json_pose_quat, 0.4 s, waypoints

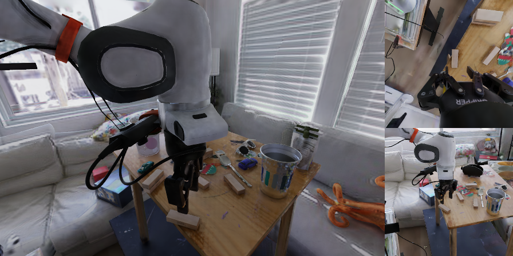R 393 -166 76, 0 1 -100, 90 43 0, 60. Camera 203 -382 355, 64 67 -38, 71 -70 -3
{"arm": {"position": [0.393, -0.166, 0.076], "rotation": [0.002, -0.534, -0.845, -0.004], "gripper": 0.060}}

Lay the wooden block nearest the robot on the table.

{"arm": {"position": [0.384, -0.153, 0.047], "rotation": [-0.001, -0.534, -0.846, -0.003], "gripper": 0.046}}
